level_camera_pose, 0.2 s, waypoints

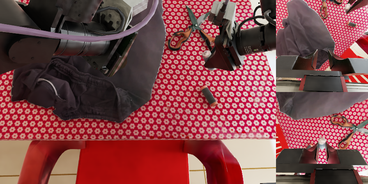R 199 488 310, -71 67 22, 36 8 93, 21. L -40 398 262, 51 72 47, 68 0 -73, 40. Camera 552, 2 92 40, 100 -2 0
R550622328429567522536508593021 L490600315551572547568500427040

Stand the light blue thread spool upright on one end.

R547617331414542530534501594000
